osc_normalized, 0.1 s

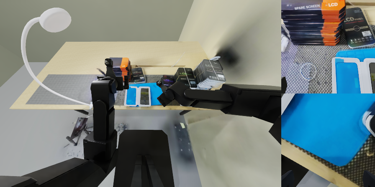R 446 -133 81, 19 1 -98, 61 -79 11, 78. L 499 163 207, 74 0 -67, 0 -100 1, 99. Base. Camera 219 26 561, 49 1 -87, 1 -100 -1

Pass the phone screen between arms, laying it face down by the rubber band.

[-0.002, 0.079, 0.003, 0.037, -0.008, -0.122, -0.58, 0.000, 0.000, 0.000, 0.000, 0.000, 0.000, -0.98, 0.000, 0.000, 0.000]
